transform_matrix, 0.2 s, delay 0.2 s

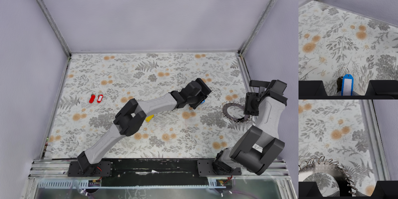R 229 -459 132, 44 -9 -89, -17 -99 2, 29. L 347 -251 39, 39 -70 -60, -87 -49 0, 19. Camera -171 6 974, 50 1 -87, -1 -100 -2
right matrix: 0.880 -0.169 0.444 0.229 -0.143 -0.985 -0.092 -0.459 0.453 0.018 -0.891 0.132; gripper: 0.029
left matrix: 0.291 -0.874 0.389 0.347 -0.519 -0.486 -0.703 -0.251 0.804 0.002 -0.595 0.039; gripper: 0.019

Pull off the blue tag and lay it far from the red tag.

right matrix: 0.899 -0.169 0.404 0.218 -0.158 -0.985 -0.061 -0.454 0.409 -0.009 -0.913 0.117; gripper: 0.000
left matrix: 0.299 -0.865 0.404 0.342 -0.506 -0.502 -0.701 -0.270 0.809 0.005 -0.588 0.031; gripper: 0.000
